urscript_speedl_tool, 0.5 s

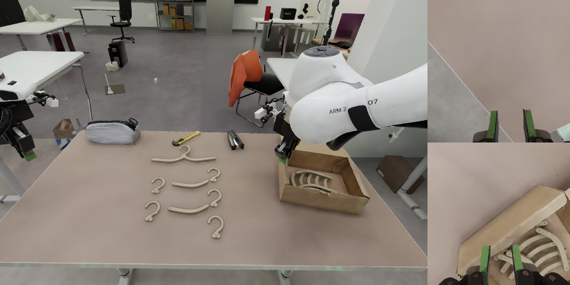R 243 441 517, 6 98 18, 70 -17 69, 21. L -503 394 447, 0 100 0, 86 0 -50, 29. Camera 577, 2 60 80, 100 -3 0

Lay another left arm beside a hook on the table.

speedl(in_tool([-0.056, 0.111, 0.020, 0.01, 0.16, -1.41]), a=5) # right
rq_move(188) # right
speedl(in_tool([0.000, 0.000, 0.000, 0.00, 0.00, 0.00]), a=5) # left
rq_move(165) # left
